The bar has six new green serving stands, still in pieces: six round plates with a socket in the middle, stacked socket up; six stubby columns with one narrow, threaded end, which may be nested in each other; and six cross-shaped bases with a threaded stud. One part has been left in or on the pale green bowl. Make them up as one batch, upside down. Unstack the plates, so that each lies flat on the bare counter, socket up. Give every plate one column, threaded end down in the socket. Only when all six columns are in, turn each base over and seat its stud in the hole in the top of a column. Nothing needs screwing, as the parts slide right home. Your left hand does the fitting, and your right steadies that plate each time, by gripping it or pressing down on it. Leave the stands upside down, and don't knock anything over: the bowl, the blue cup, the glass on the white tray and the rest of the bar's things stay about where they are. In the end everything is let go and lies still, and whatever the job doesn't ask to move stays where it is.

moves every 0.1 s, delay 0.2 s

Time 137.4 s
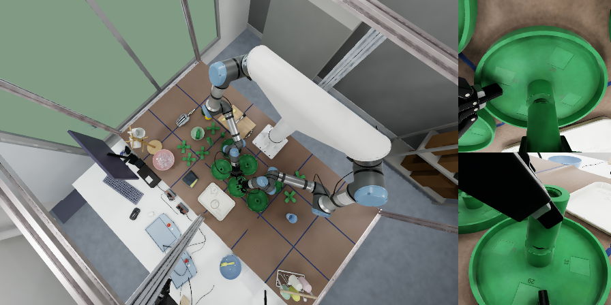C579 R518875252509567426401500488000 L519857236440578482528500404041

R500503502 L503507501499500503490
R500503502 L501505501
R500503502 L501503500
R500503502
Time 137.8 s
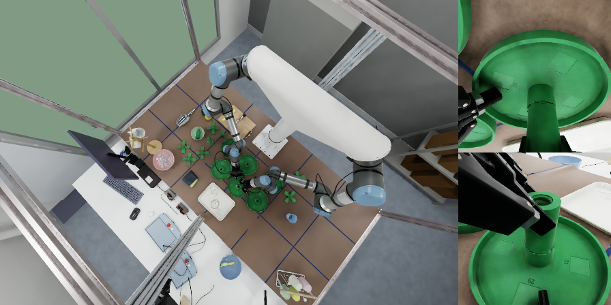C579 R518875252509567426401500488000 L520858236437575481528499404041

R500503502
R500502502
R500502502
R500502502
R500503502
R500503502
R500503502
R500503502
R500503502
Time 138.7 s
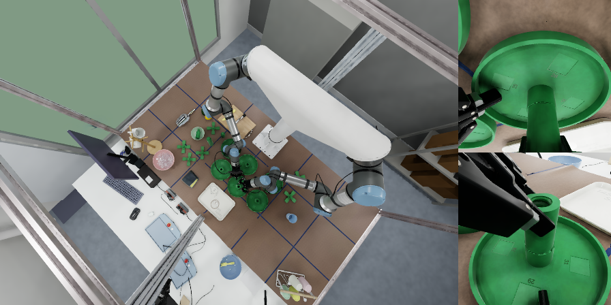C579 R518875252509567426401500488000 L520859236437575481528500404041

R500502502 L500501500500500500519
R500502502 L500501500500500500519
R500502502 L502494501500500500519
R500503502 L504487502500500500519
R500495505 L510472504501499500515
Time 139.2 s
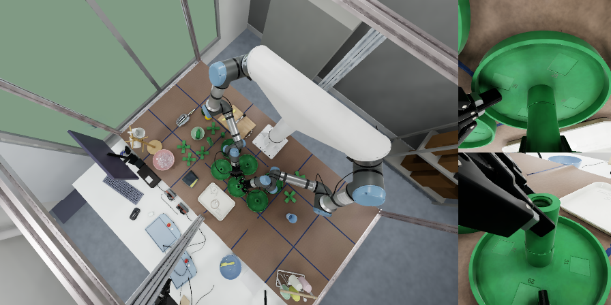C579 R518875252509567426401500488000 L520859236437575481528500404052

R499487508 L514458507
R496471516 L529450514507497504528
R493456522 L543446522513496508528
R479445535503501500500 L557444530520494511528
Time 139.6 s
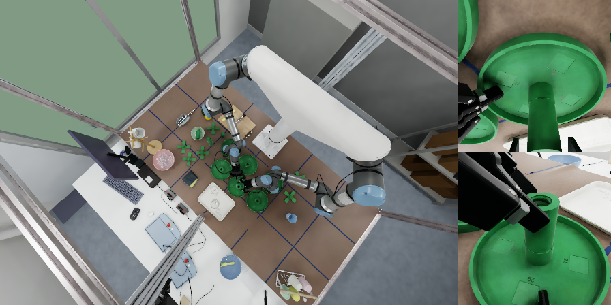C579 R518873254508567426401500488000 L523852238437575481529501404060

R464439545505502500500 L568445538525492514528
R452436555507502500500 L574444543528491516514
R444434562509502500500 L578444545530491517500
R440434566510503500500 L579444546531491517500
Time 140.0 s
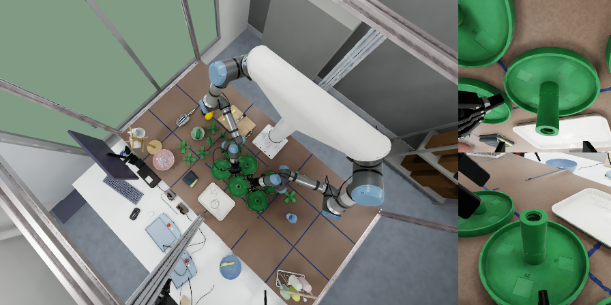C579 R512861262508569428401500489000 L537840245431571490533519408088

R438434568510503500500 L580443546532491517500
R436436570511503500540 L575447543530491517500
R435437571511503500540 L570450541529491516500
R434440573512503500540 L545466532523493512500
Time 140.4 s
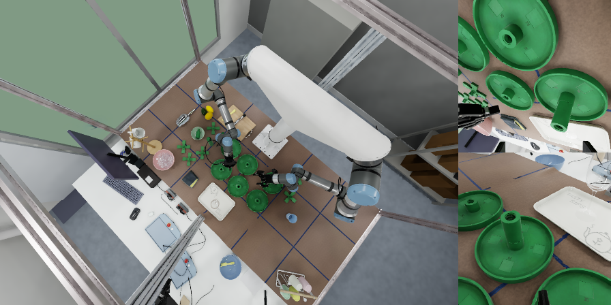C579 R496843280506575435400501492000 L558826257421561503535550421088

R433442574512503500540 L521481525517495509500
R432446576513503500540 L506491515511497506500
R432449578513503499540 L499496509506498503500
R431454579514504499540 L498499505503499502500
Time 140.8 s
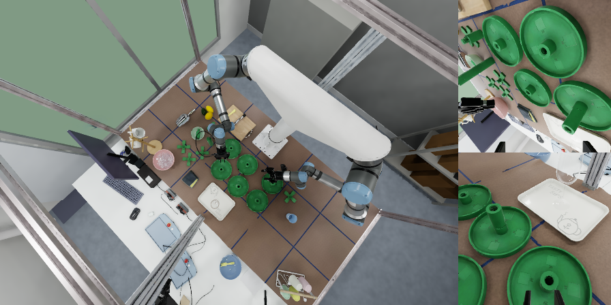C579 R479830298504582443400501495041 L567820264416553508534564432088

R431457581515504499540 L498498503
R430464582516504500536 L498498502
R429469584517504500520 L499498501
R428480586518505500509 L499498500
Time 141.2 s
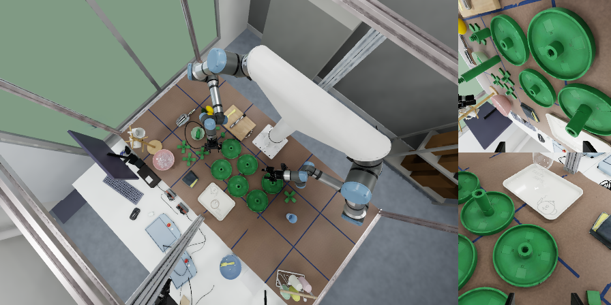C579 R462820317503588453400502498080 L566820264415552508534566433088

R428488587519505500507
R430503587520505499500
R431515586521506499500
R436533582522506499500
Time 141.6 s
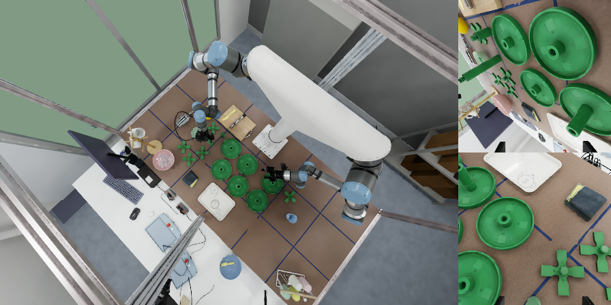C579 R447817335501594466400502502088 L566820265415552509534566433088

R440549578522506499500
R449566570522506500500
R456579562521505500500
R467584549517504500500
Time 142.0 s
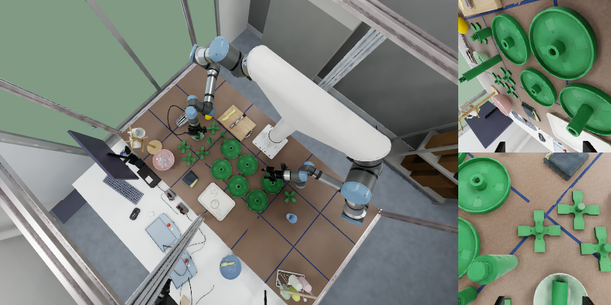C579 R430828356500599486400501508088 L566820264415552509534566433088

R475586537514503500500
R484573525509502500500
R491560515505501500500
R496540508
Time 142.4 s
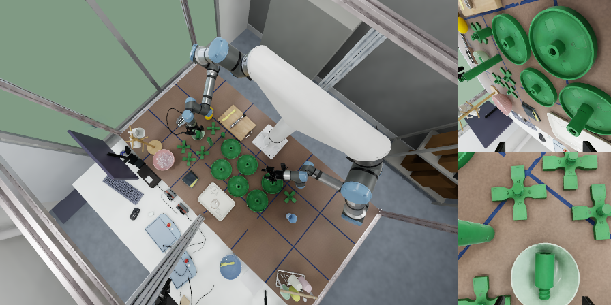C579 R423848366500600498401501511088 L566820264415552509534566433088

R498524503
R499513501
R500506500
R500503500
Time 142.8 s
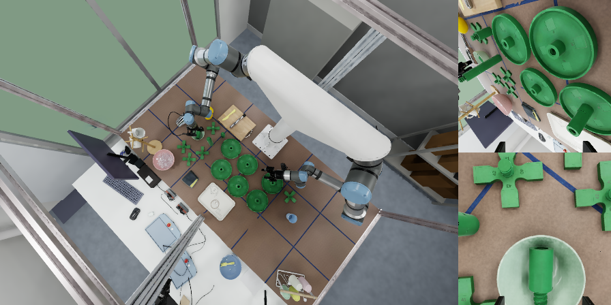C579 R423855368500600500401500511088 L566820264415552509534566433088

hold
hold
hold
hold
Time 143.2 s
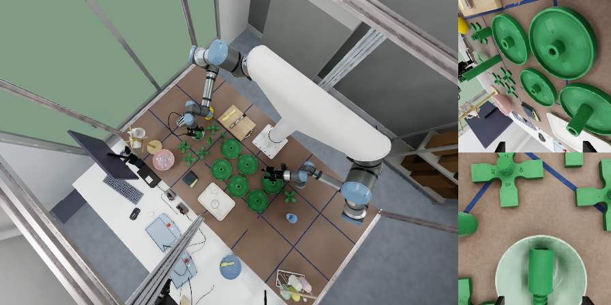C579 R423856368500600500401500511088 L566820264415552509534566433088

hold
R500506501500501500467
R500513502500501500467
R500523502500501500467
R501531503
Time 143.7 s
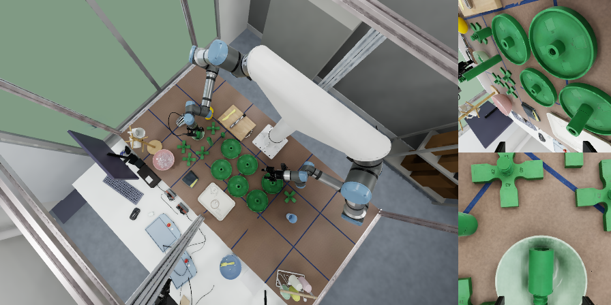C579 R423857368500600499401500511088 L566820264415552509534566433088

R501534502500501500481
R501535501
R501533501
R500532500
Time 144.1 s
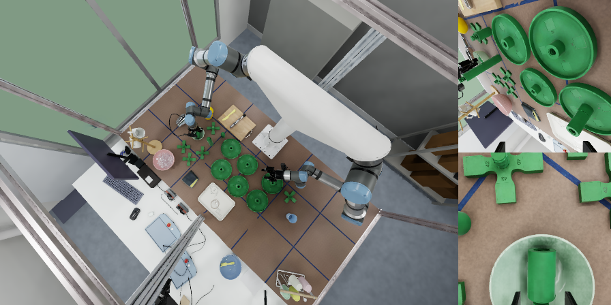C579 R423865368500600499401500512054 L566820264415552509534566433088

R500526500
R500520500
R500513500
R500507500
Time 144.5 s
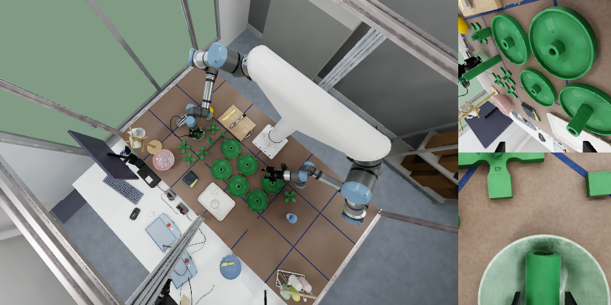C579 R423871369500600499401500512054 L566820264415552509534566433088

R500504499500500500460
R500502499500500500460
R500501499500500500460
hold
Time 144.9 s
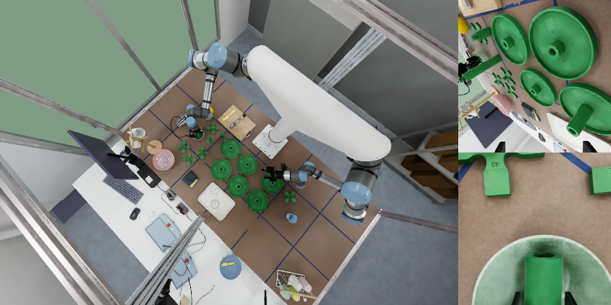C579 R423873369500600499401500512054 L566820264415552509534566433088

R500492500500500500460
R500484500500500500461
R500468500500500500461
R500453501
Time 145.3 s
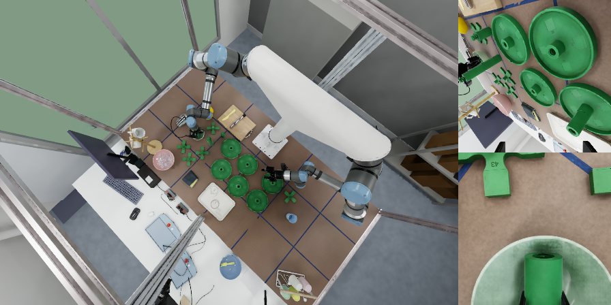C579 R423872368500600499401500512040 L566820264415552509534566433088

R503445491499499499490
R505441481497498499490
R511451456494496498490
R515461434491494498490
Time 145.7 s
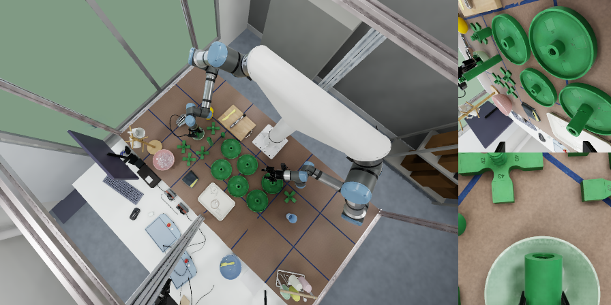C579 R423862367500600499401500512040 L566820264415552509534566433088

R521471415489492498490
R525478403487491498490
R532481399486490498490
R538483397485489498490
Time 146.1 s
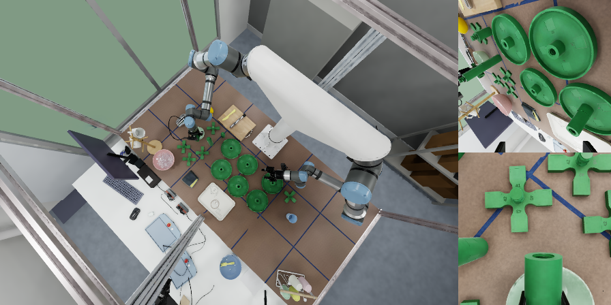C579 R427852348502599490400502505040 L566820264415552509534566433088

R546484399484488497490
R552484401484488497490
R559483405484488497490
R564483408483488498490
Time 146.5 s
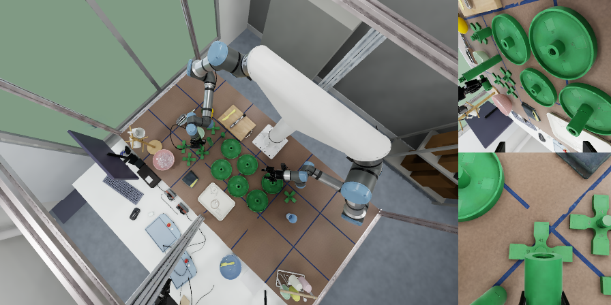C579 R435849326505598479400504497040 L566820264415552509534566433088

R571483414483488498490
R577483419483488498490
R584483426483487498490
R589483432483487497490
